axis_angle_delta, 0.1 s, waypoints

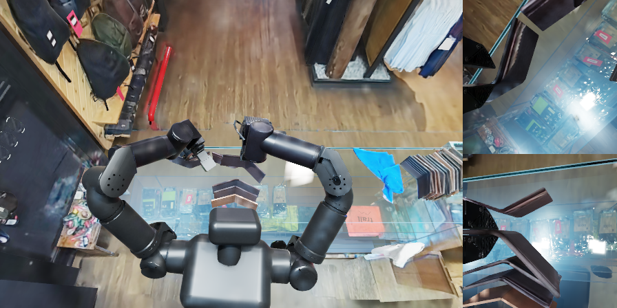R 431 -24 194, 0 15 -99, -100 -8 -1, 5. L 445 217 144, 21 20 -96, -70 71 0, 21. Camera -107 -5 1174, 49 3 -87, 9 -100 2

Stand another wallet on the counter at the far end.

right position: 0.5 -1.1 -0.1; rotation: 0.42 0.09 -0.90 6.6; gripper: 0.0
left position: -0.6 -1.3 -0.1; rotation: 0.02 -0.08 -1.00 8.1; gripper: 2.0
